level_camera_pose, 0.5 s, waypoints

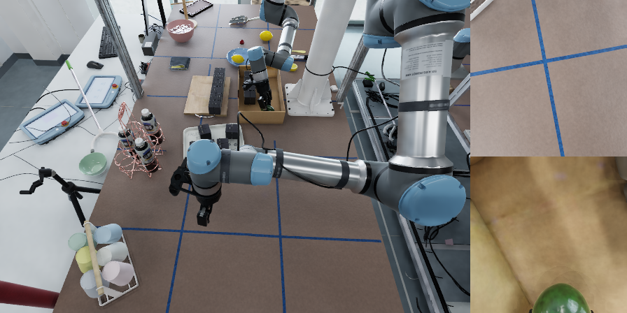R 176 966 983, 27 89 -38, 43 24 87, 51. L -83 753 322, -4 100 3, 24 -2 97, 88. Camera 1008, 0 82 57, 100 0 0
R544742496527589462543524587051 L479688331496600503524498597088

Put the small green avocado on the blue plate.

R538717521523592469543519588012
